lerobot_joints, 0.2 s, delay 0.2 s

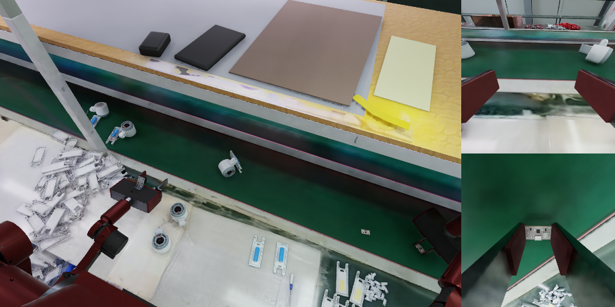R joints 155 -72 -76 -33 -6 100 22, 620 -548 33, 0 0 -100, -72 -70 0, 29. L joints -63 -92 105 -131 25 39 -18, 463 426 79, 93 1 -37, 2 -100 2, 92. Camera 84 -66 952, 56 25 -79, 40 -91 0
{"right_j1.pos": 155.5, "right_j2.pos": -71.8, "right_j3.pos": -75.6, "right_j4.pos": -33.1, "right_j5.pos": -6.1, "right_j6.pos": 99.6, "right_j7.pos": 22.2, "right_grip.pos": 31, "left_j1.pos": -63.1, "left_j2.pos": -91.9, "left_j3.pos": 104.8, "left_j4.pos": -131.5, "left_j5.pos": 25.0, "left_j6.pos": 39.0, "left_j7.pos": -18.3, "left_grip.pos": 100}

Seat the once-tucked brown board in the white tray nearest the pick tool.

{"right_j1.pos": 154.7, "right_j2.pos": -72.7, "right_j3.pos": -78.1, "right_j4.pos": -35.8, "right_j5.pos": -4.2, "right_j6.pos": 100.9, "right_j7.pos": 22.8, "right_grip.pos": 28, "left_j1.pos": -63.1, "left_j2.pos": -91.9, "left_j3.pos": 104.8, "left_j4.pos": -131.5, "left_j5.pos": 25.0, "left_j6.pos": 39.0, "left_j7.pos": -18.3, "left_grip.pos": 100}
